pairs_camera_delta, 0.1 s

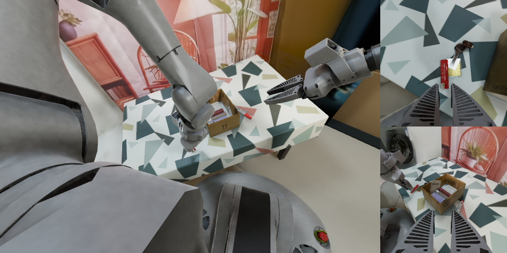R 291 -108 556, -52 19 83, 45 -77 46, 40. L 10 91 692, 0 41 91, 72 -64 28, 28. Base. Head 25 54. Camera 643, -22 -59 -78

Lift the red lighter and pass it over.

R: position x=+0 y=+0 z=+0 rotation rx=+0.0 ry=-0.1 rz=+0.0 grip=+1 | L: position x=+0 y=+0 z=+0 grip=+1 | base forward=+0 left=+0 turn_left=+0.0
